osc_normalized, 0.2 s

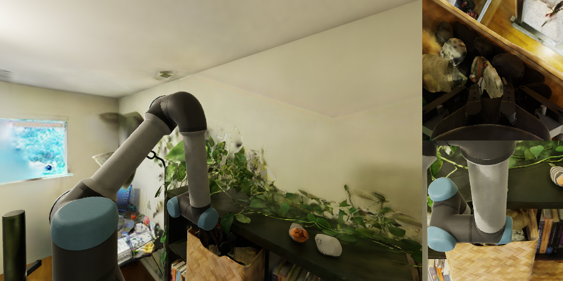R 475 50 -117, 11 -28 -95, -57 77 -29, 33. Camera -78 -440 413, 73 69 -5, 69 -72 3

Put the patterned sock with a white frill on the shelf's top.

[0.001, 0.003, 0.056, -0.001, 0.009, 0.000, 1.00]
